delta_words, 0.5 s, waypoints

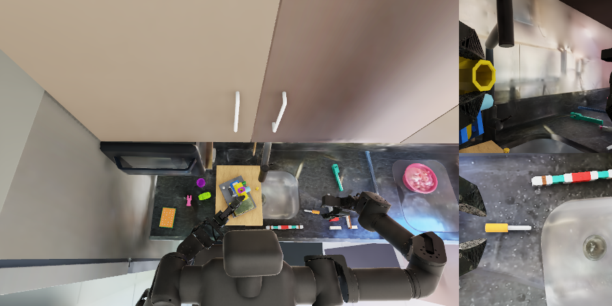R 494 1283 215, -26 97 3, 14 0 99, 32. L 75 1136 252, 71 -1 70, 0 100 2, 40. Camera 1347, 1 92 39, 100 -1 0

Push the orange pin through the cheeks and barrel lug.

R left 15 down 50 away 1 tipaway 0 open 1 L right 0 close 40
